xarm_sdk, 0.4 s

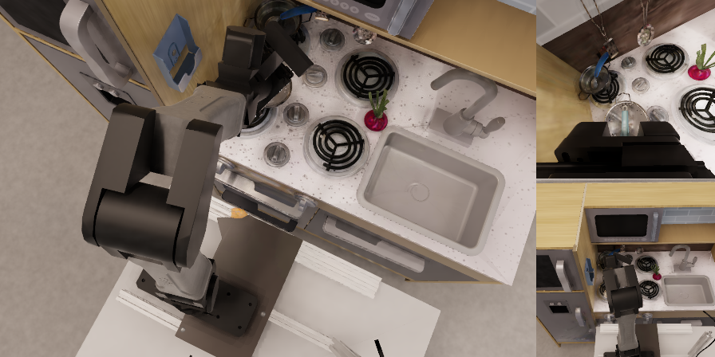R 383 65 67, 66 -7 -75, -36 -90 -23, 12. Camera 70 -100 813, 21 10 -97, 42 -91 0
arm.set_servo_cartesian([383.3, 65.0, 67.3, -163.3, -38.3, -32.4])
arm.set_gripper_position(132)

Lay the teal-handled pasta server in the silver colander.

arm.set_servo_cartesian([384.0, 64.1, 67.5, -163.4, -38.3, -32.3])
arm.set_gripper_position(356)
